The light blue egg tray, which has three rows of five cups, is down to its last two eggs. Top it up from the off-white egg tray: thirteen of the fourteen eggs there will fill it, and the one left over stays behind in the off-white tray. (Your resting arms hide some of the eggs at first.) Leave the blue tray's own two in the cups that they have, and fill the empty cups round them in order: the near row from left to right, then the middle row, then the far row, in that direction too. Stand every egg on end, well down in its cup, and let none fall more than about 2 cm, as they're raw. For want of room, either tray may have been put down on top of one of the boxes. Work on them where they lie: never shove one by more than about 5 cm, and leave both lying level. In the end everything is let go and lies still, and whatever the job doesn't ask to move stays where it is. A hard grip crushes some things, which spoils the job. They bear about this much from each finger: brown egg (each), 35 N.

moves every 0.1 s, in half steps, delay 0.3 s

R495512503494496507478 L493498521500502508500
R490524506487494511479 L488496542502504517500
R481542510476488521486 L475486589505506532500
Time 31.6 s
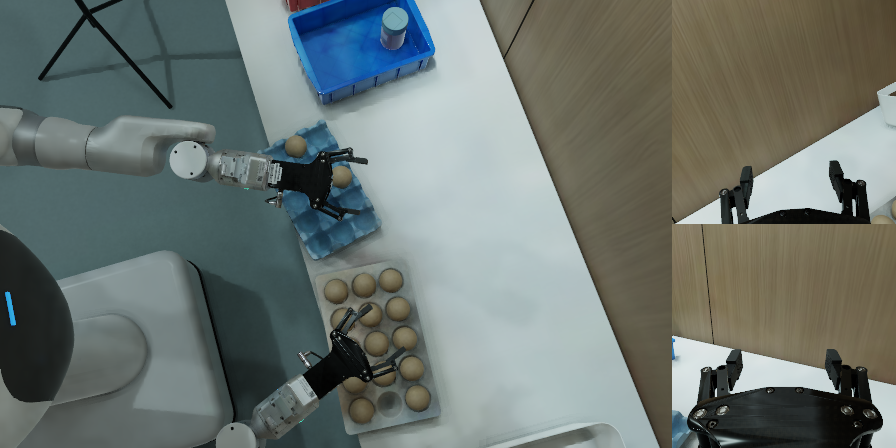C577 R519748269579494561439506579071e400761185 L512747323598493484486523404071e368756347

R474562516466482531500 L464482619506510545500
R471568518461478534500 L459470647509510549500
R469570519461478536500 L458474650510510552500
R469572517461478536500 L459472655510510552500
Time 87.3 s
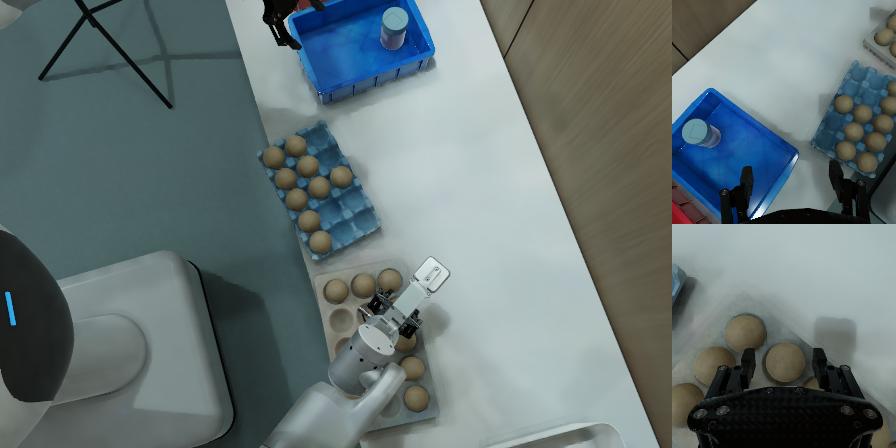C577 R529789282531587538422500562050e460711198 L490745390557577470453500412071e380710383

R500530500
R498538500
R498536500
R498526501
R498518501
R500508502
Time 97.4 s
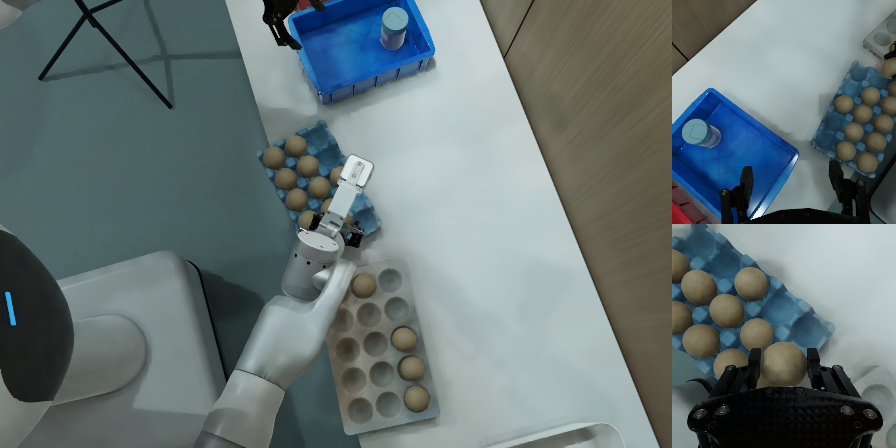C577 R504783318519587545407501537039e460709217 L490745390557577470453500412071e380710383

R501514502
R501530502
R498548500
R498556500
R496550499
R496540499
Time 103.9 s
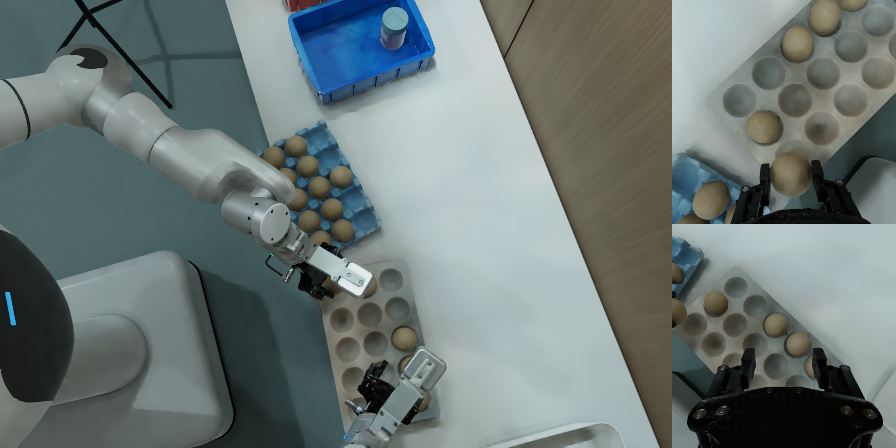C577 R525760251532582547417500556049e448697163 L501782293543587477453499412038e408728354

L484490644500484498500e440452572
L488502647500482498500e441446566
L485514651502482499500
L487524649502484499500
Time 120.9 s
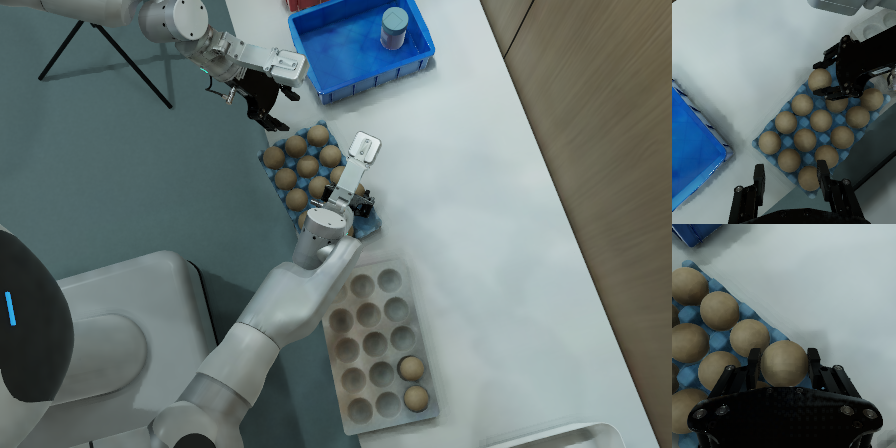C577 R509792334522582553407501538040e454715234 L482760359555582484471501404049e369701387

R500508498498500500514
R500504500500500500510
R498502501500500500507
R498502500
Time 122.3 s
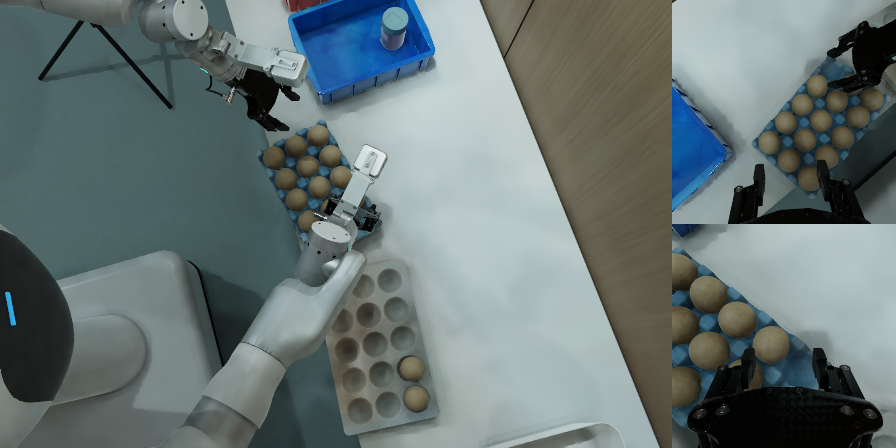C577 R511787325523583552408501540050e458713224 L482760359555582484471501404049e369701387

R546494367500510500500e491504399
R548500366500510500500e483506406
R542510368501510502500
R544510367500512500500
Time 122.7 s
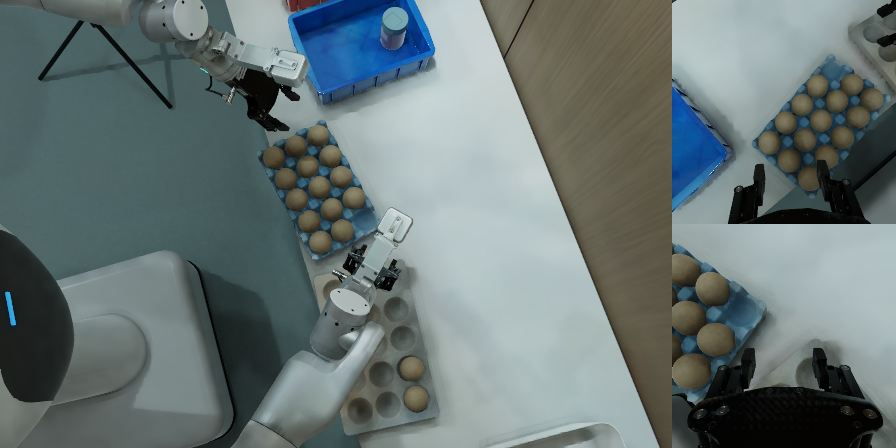C577 R520783298527582550411501546050e460711201 L482760359555582484471501404049e369701387

R542516374498510500500
R538520382500508500500
R529522412500508500500
R520524441498506500500
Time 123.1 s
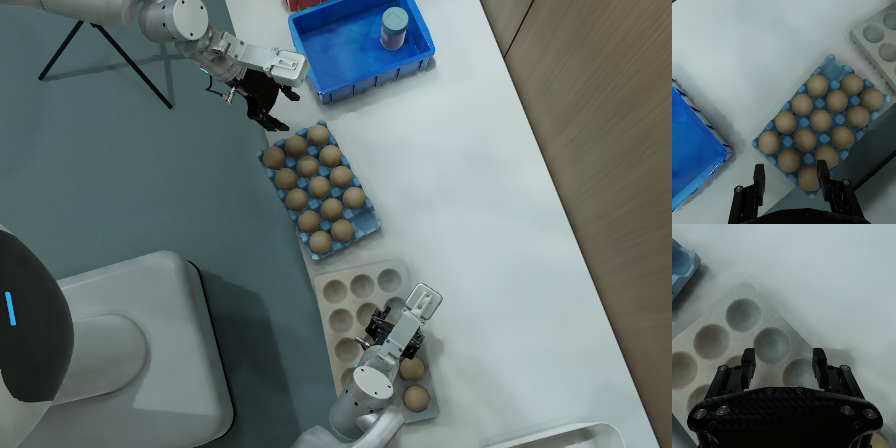C577 R529785272530582548415501552050e457711184 L482760359555582484471501404049e369701387

R506514477
R503506488
hold
hold
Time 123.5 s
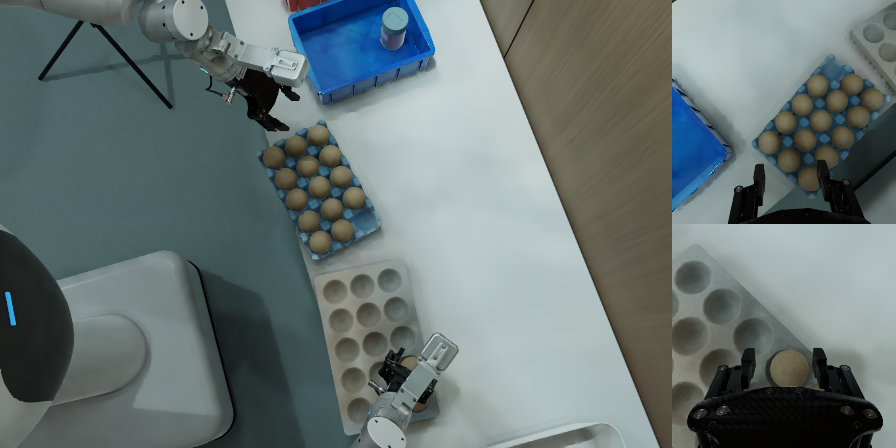C577 R534789257532582547417501555050e454711178 L482760359555582484471501404049e369701387

hold
R500516498
R500530498
R498538501
R498536501
R498528501
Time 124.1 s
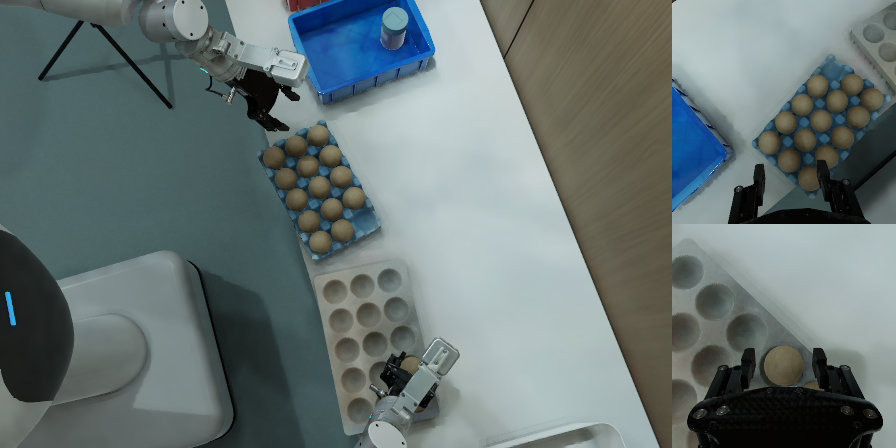C577 R535791256532582547417501556050e454711178 L482760359555582484471501404049e369701387

R500518500
R500508502
R500504502
R500502502500500500492
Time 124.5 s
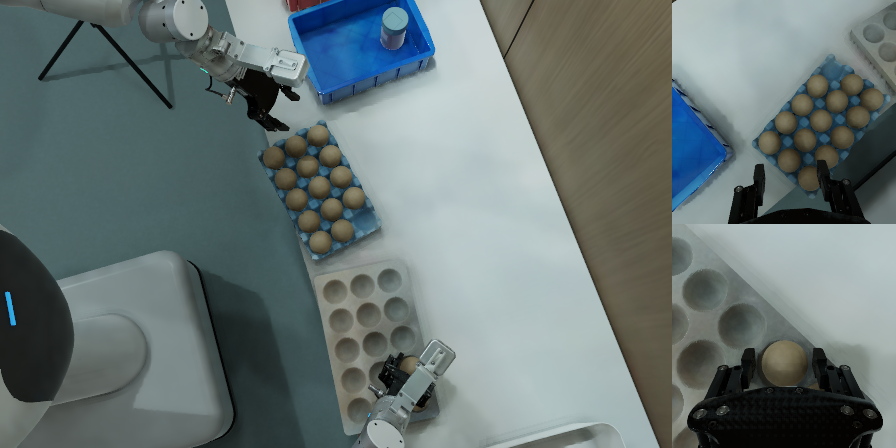C577 R535797256532582547417501556050e454714180 L482760359555582484471501404049e369701387

R500500502500500500492
R500500500500500500487
R500500500500500500491
R500500500500500500494
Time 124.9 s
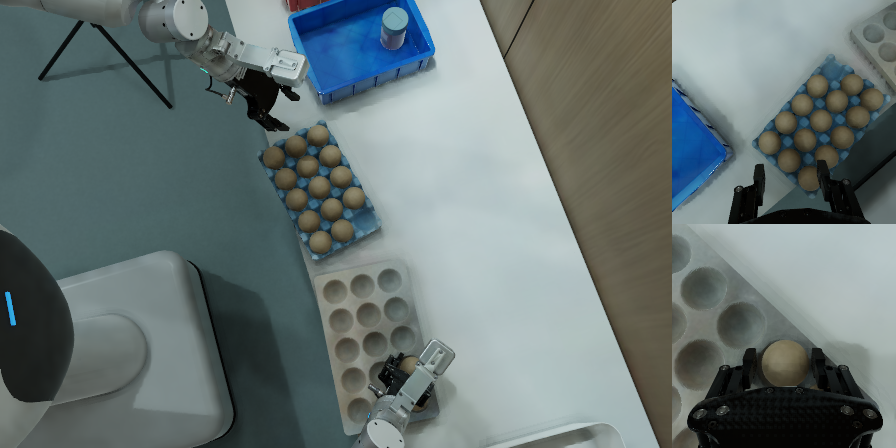C577 R535798256532582547417501556045e454714180 L482760359555582484471501404049e369701387

R500500500500500500495
R500500500500500500495
R500480500500500500505
R500462500
R502418511
R500388518
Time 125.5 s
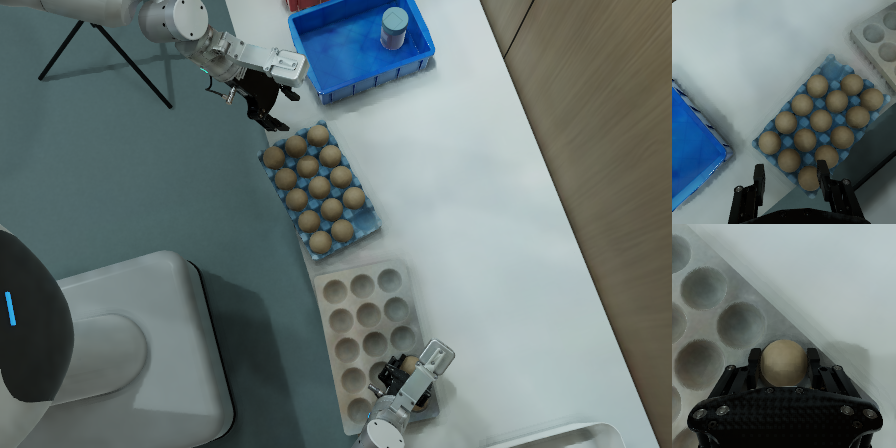C577 R534797256532583547417501556039e454713180 L482760359555582484471501404049e369701387

R490382557503494497500
R479394588502492499500
R467428620502488499500
R464456633502488499500
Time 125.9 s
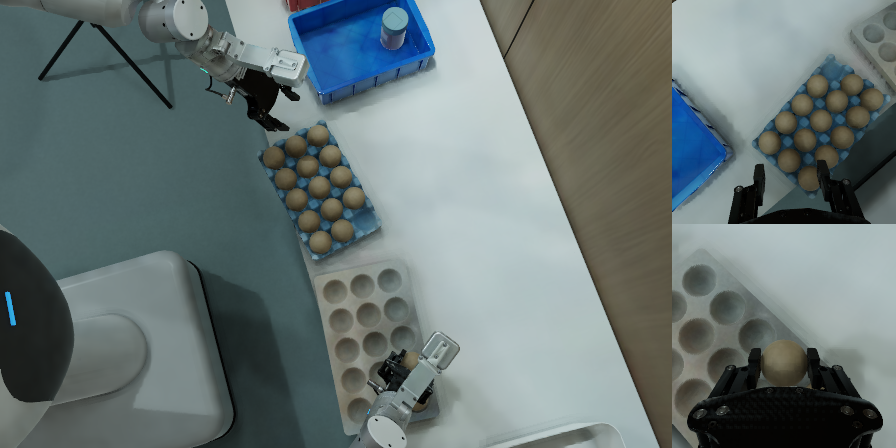C577 R533782259531583546417501555039e455709178 L482760359555582484471501404049e369701387

R457490638502488500500e519522583
R461502639502488499500e515524592
R456522633502488500500
R456530631500488502500
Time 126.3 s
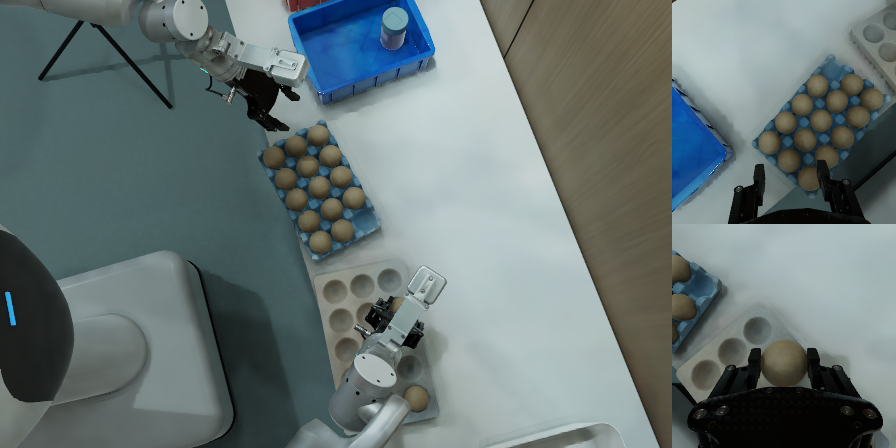C577 R527770282529583549413501549039e459706188 L482760359555582484471501404049e369701387

R461540620500490502500
R465542615500490500500
R476540576500494500500
R483532547500496500500
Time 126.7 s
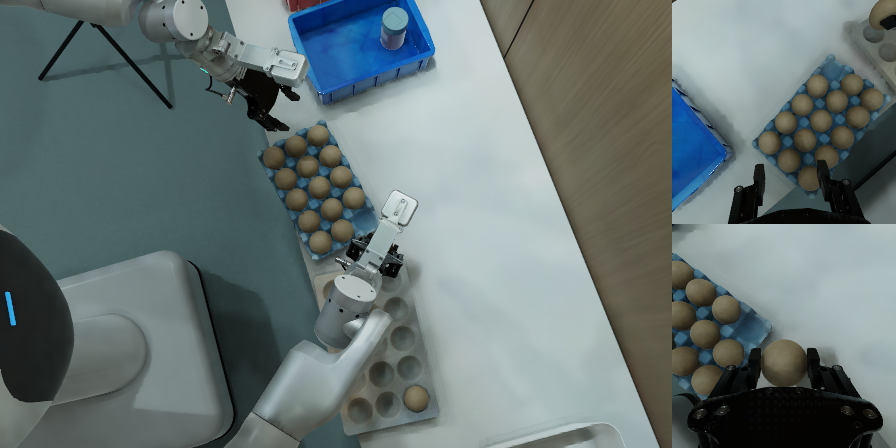C577 R519775309524582551409501542039e461710207 L482760359555582484471501404049e369701387

R496518518
R496506507
hold
hold
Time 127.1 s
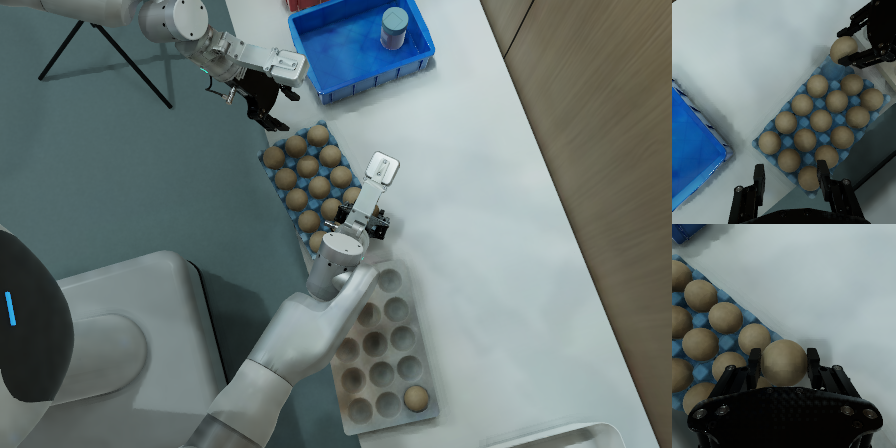C577 R514782323522582552408501538039e459713222 L482760359555582484471501404049e369701387

hold
R502516500
R500532500
R498548500
R498554500
R498548500
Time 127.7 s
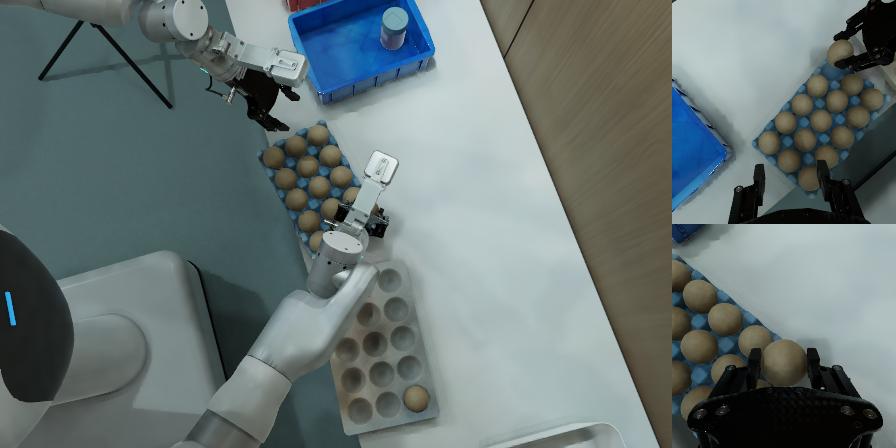C577 R515784324523582553408501538039e458714223 L482760359555582484471501404049e369701387

R498540500
R498524500
R498516500
R500506500500500500514
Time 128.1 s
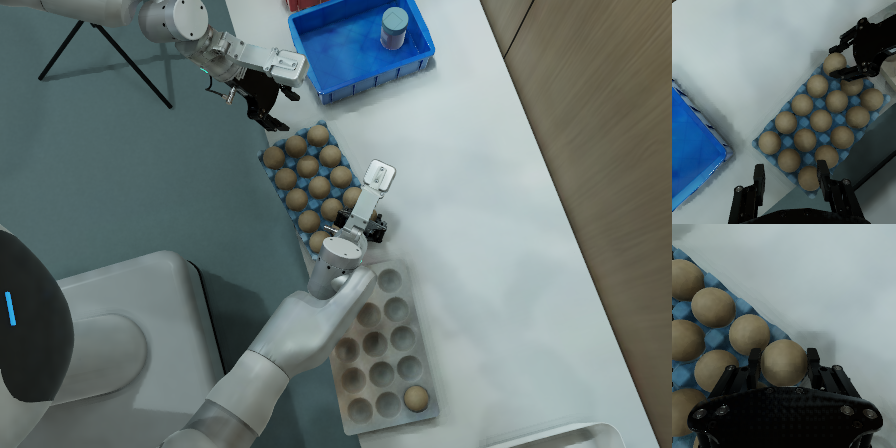C577 R515794324522582552408501538039e456717226 L482760359555582484471501404049e369701387

R498504500500500500511
R500502500500500500507
hold
hold
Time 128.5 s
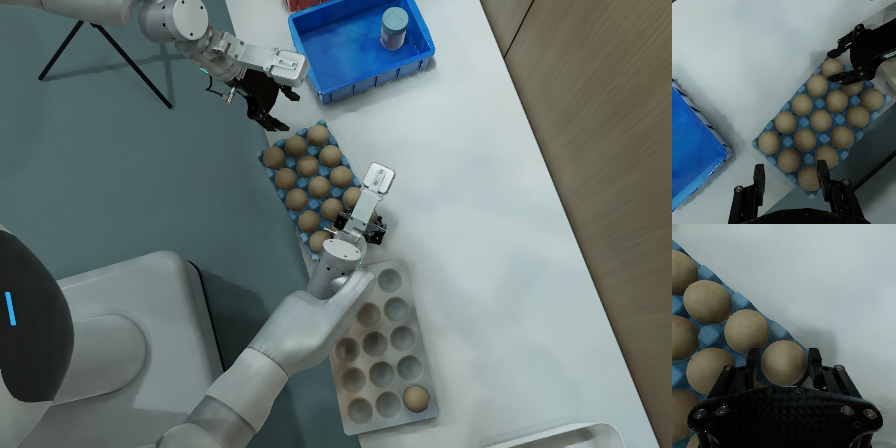C577 R514796324522582552408501538045e455718227 L482760359555582484471501404049e369701387

hold
hold
R498482501
R498466501
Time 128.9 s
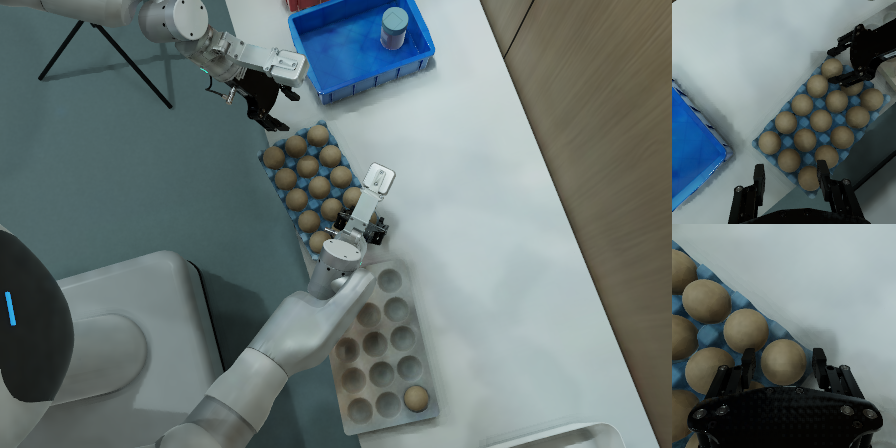C577 R515797323522582552408501538049e455718227 L482760359555582484471501404049e369701387

R498432489
R497408479
R494396472
R491398469
R492432473
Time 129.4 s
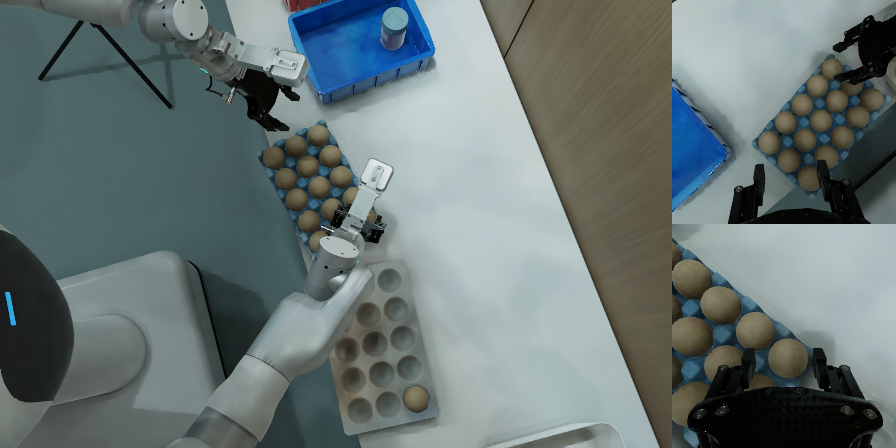C577 R513788322522583552408501538049e457716222 L482760359555582484471501404049e369701387

R496462481
R496486489
R501494496
hold
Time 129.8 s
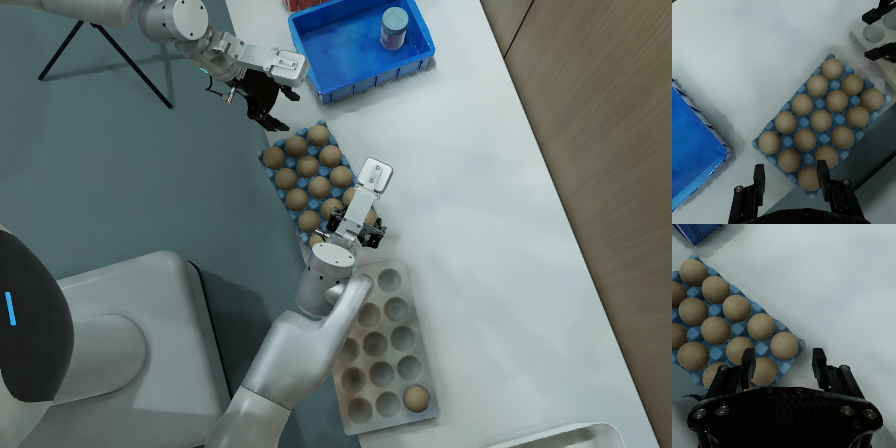C577 R511772317522582552408501538049e461711212 L482760359555582484471501404049e369701387

hold
hold
hold
hold
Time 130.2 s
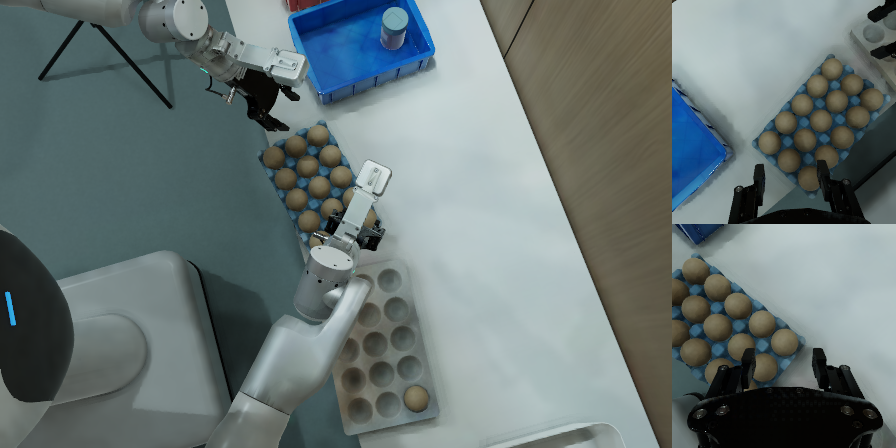C577 R511771316522582552408501538049e461711210 L482760359555582484471501404049e369701387

hold
hold
hold
hold
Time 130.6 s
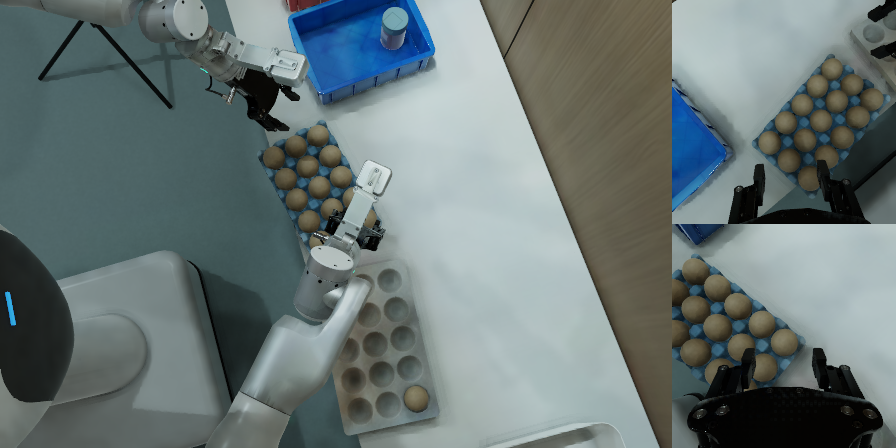C577 R511771316522582552408501538049e461711210 L482760359555582484471501404049e369701387

hold
hold
hold
hold
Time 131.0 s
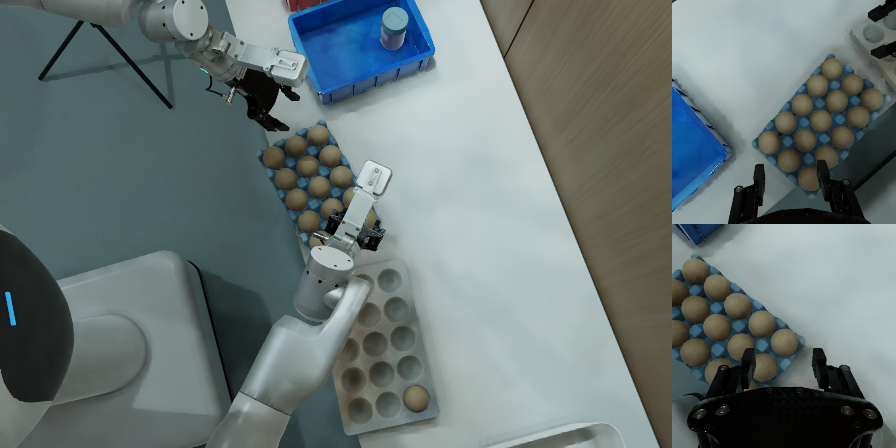C577 R511771316522582552408501538049e461711210 L482760359555582484471501404049e369701387

done
